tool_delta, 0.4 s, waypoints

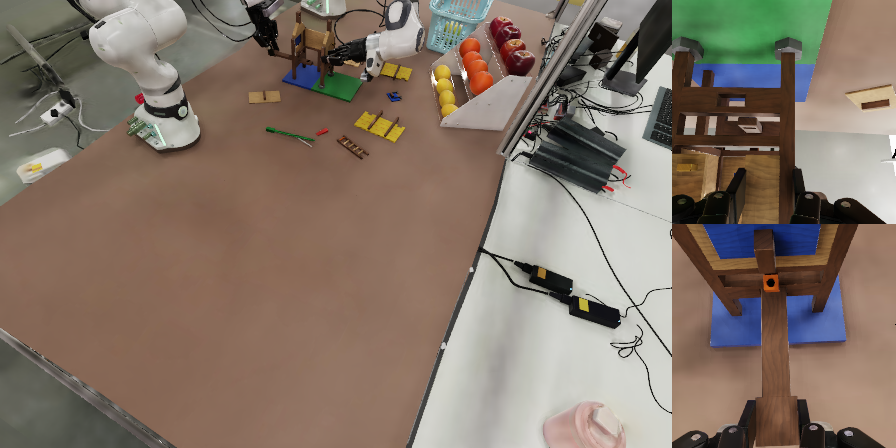R -196 788 1385, 35 92 -15, -40 0 -92, 32. L 14 730 1263, -84 42 35, -38 0 -92, 37. Camera 862, 5 82 58, 100 -6 0

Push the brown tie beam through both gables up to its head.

R514500505501502498489 L500500500500500500488
